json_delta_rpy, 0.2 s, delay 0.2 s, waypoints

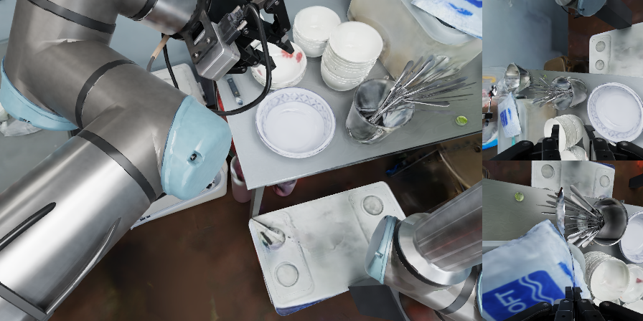R 526 -658 343, 13 26 -96, -4 96 26, 3. L 436 -158 402, 0 -71 -71, 0 71 -71, 30. Camera 148 -4 756, 37 -13 -92, -32 -95 0

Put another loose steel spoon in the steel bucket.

{"right": {"position": {"x": -77.9, "y": -187.7, "z": 11.1}, "rotation": {"roll": -7.5, "pitch": 2.5, "yaw": -0.7}, "grip": 0.01}, "left": {"position": {"x": -0.2, "y": 0.2, "z": 0.1}, "rotation": {"roll": 0.0, "pitch": 0.0, "yaw": 0.1}}}
